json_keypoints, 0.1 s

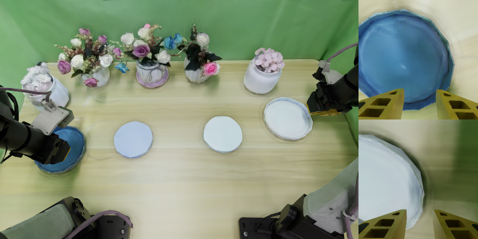R 317 -383 48, -1 13 -99, -1 -99 -13, 24. L 186 329 65, 19 -3 -98, -37 -93 -4, 30. Camera -5 6 584, 48 2 -88, 2 -100 -1
{"right": {"points": [318.5, -398.5, 166.8, 317.3, -361.2, 50.6, 317.1, -404.7, 45.0]}, "left": {"points": [163.2, 333.4, 183.2, 176.4, 306.1, 64.4, 194.7, 352.5, 66.3]}}

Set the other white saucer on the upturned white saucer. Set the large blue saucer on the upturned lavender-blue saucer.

{"right": {"points": [318.4, -398.7, 166.8, 317.2, -361.3, 50.8, 317.0, -404.6, 45.0]}, "left": {"points": [173.3, 370.1, 193.0, 190.5, 340.4, 75.4, 188.4, 389.0, 73.0]}}
